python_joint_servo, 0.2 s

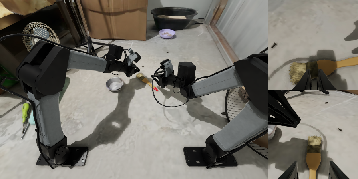R joints 17 97 35 42 -24 -8, 394 -118 108, 70 64 -31, 67 -74 -1, 38. L joints -28 117 77 5 27 20, 448 -14 106, 42 -74 -52, -88 -48 -3, 11. Camera -80 -1 545, 64 1 -77, 1 -100 -1
right.servo_j([0.293, 1.692, 0.605, 0.737, -0.424, -0.140])
right.gripper.move(0.038)
left.servo_j([-0.481, 2.045, 1.339, 0.085, 0.479, 0.347])
left.gripper.move(0.011)

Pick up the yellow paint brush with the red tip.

right.servo_j([0.303, 1.670, 0.532, 0.631, -0.348, -0.189])
right.gripper.move(0.054)
left.servo_j([-0.469, 1.930, 1.164, 0.271, 0.577, 0.444])
left.gripper.move(0.022)
